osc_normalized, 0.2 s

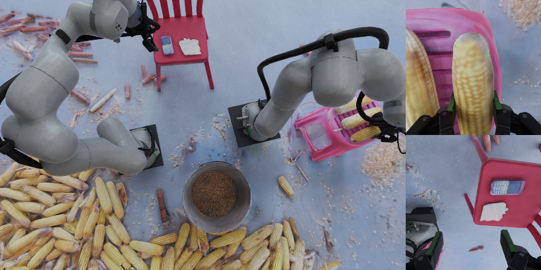R -401 -111 510, 0 26 -97, -100 0 0, 84. L 168 777 330, 0 0 -100, 99 15 0, 52. Camera 220 -47 1388, -20 5 -98, 23 97 0

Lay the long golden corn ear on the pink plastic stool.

[0.000, 0.000, 0.000, 0.000, 0.000, 0.000, -0.84, -0.004, 0.003, 0.003, 0.009, -0.001, -0.002, -0.40]
